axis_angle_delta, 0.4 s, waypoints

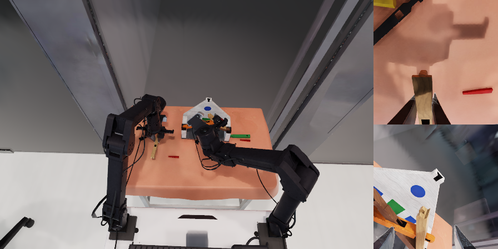R 388 -51 206, 95 -6 -31, 19 -67 71, 59. L 367 195 57, -16 -2 -99, -13 -99 4, 16. Camera -172 36 991, 57 2 -82, 3 -100 0

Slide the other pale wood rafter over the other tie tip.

right position: 0.2 0.5 2.1; rotation: -0.32 0.86 0.39 25.3; gripper: 6.0
left position: -0.5 -2.9 3.3; rotation: -0.32 0.43 0.84 26.8; gripper: 0.0
